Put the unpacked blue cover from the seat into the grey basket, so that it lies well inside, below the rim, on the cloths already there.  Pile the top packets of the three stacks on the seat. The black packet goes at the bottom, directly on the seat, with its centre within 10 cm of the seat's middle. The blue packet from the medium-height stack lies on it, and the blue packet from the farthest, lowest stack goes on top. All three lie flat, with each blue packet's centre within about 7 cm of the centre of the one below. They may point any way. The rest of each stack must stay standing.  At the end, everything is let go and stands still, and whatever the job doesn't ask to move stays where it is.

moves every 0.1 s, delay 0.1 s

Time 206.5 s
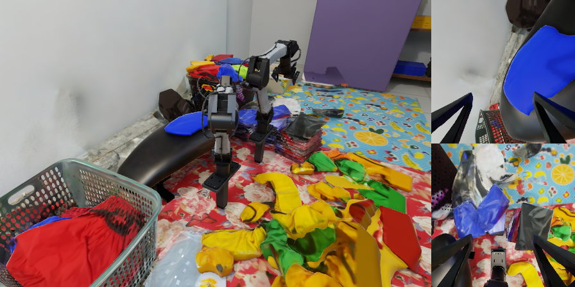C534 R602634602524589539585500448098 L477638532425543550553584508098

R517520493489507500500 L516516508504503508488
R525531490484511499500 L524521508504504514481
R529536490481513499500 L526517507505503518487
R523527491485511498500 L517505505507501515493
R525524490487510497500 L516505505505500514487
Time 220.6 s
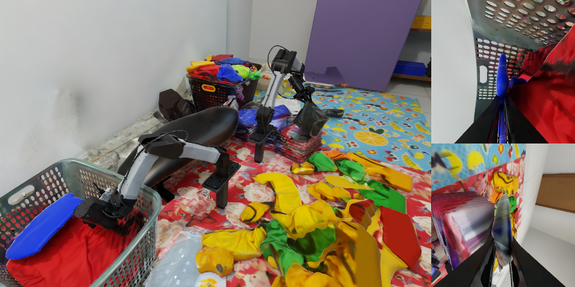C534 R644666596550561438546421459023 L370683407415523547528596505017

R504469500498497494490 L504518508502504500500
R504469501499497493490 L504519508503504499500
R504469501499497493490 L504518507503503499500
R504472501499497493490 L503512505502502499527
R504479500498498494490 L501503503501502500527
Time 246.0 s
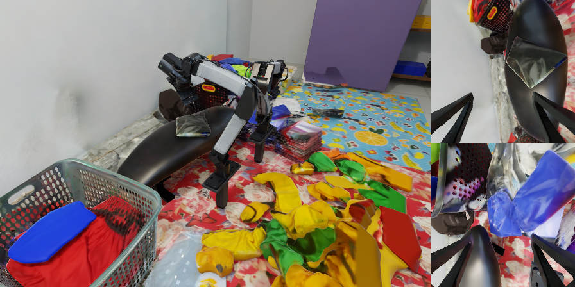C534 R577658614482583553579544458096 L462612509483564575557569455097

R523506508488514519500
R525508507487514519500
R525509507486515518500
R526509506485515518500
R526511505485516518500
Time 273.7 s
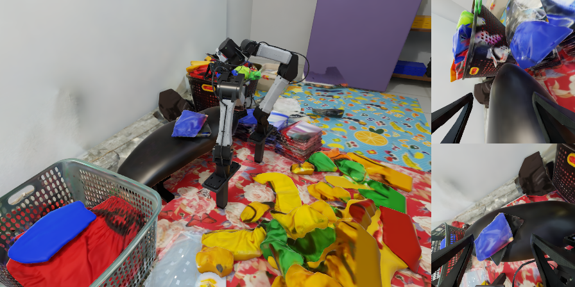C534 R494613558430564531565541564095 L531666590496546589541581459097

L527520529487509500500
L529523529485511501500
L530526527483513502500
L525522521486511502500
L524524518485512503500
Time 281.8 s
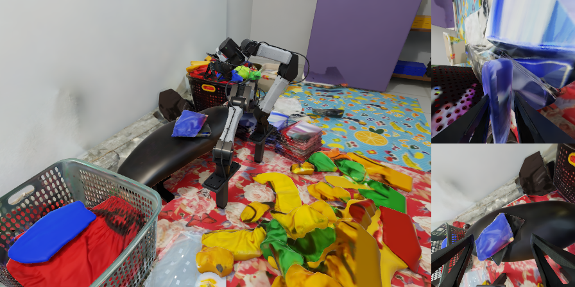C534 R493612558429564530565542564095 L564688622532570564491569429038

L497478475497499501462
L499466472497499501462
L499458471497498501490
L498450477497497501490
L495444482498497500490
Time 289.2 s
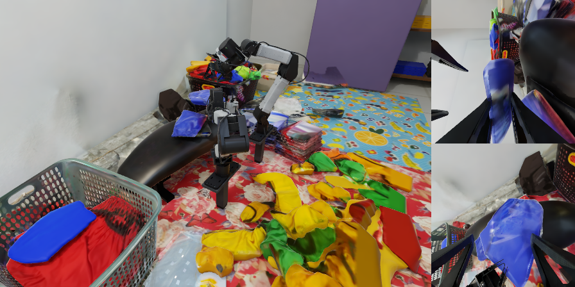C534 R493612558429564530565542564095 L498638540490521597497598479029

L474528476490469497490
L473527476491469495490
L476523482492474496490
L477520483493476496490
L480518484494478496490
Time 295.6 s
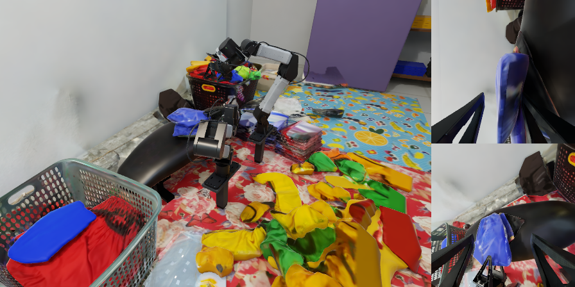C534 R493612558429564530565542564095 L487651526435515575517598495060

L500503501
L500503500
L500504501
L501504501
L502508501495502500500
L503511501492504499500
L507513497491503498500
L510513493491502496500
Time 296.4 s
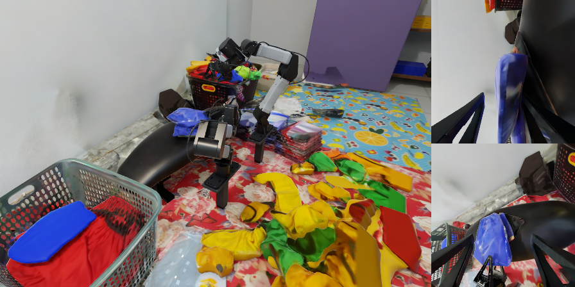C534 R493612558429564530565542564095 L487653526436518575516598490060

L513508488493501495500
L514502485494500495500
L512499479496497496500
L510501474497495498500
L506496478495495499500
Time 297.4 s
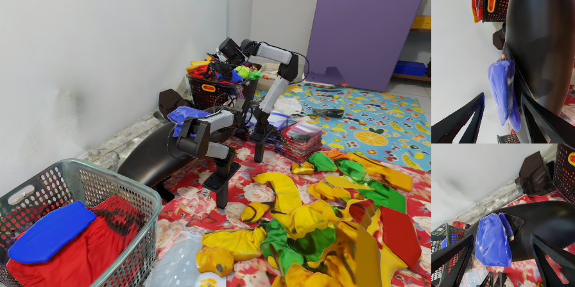C534 R493612558429564530565542564095 L497647519445534576529593479060

L497487486488496499500
L496499488490497501500
L495504489493498502500
L496500492496499501500
L498498494
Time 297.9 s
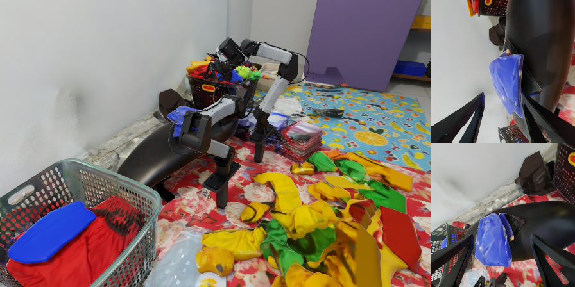C534 R493612558429564530565542564095 L497642517443542571532591473060

L498497495
L499496497
L499497498
L499498499
hold
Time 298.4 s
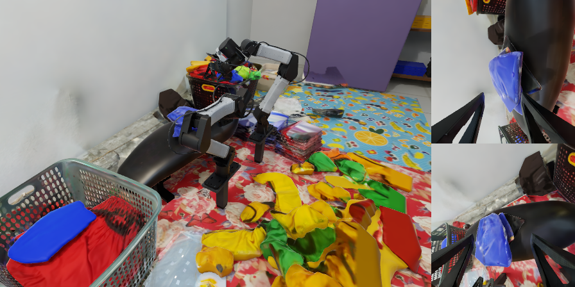C534 R493612558429564530565542564095 L496641516443543570533590471060

hold
hold
hold
hold
hold
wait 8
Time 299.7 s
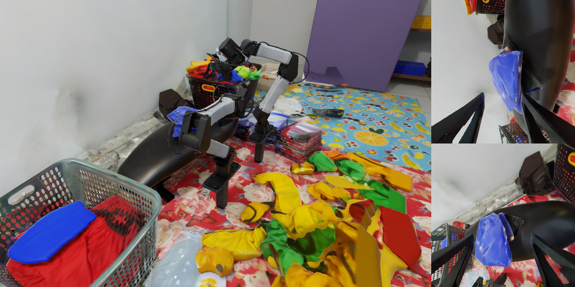C534 R493612558429564530565542564095 L496641516443543570532590471060

done
